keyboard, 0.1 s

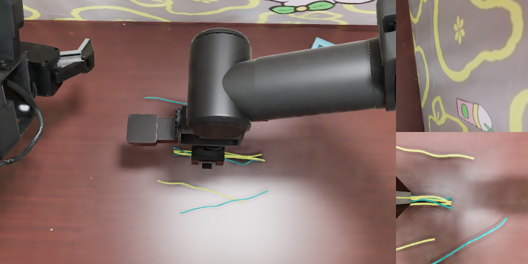R 22 814 191, -1 100 1, 3 -1 100, 2. L -215 624 330, 13 58 80, 99 0 -16, 107. Camera 842, 1 96 27, 100 -1 0

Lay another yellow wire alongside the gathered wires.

R> f2 w1 x2
